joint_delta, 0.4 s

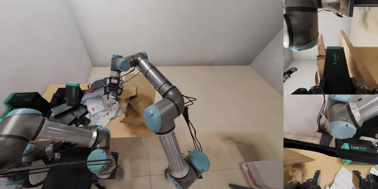R joints 123 -50 43 -58 -63 21, 404 267 304, -56 18 -81, -4 97 24, 60. L joints 8 -132 -109 -120 73 90, 179 550 61, 41 -91 1, 0 -1 -100, 47. Camera -120 53 987, 64 -1 -77, -1 -100 1

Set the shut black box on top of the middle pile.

R500500500500500500501 L511507536457482501460
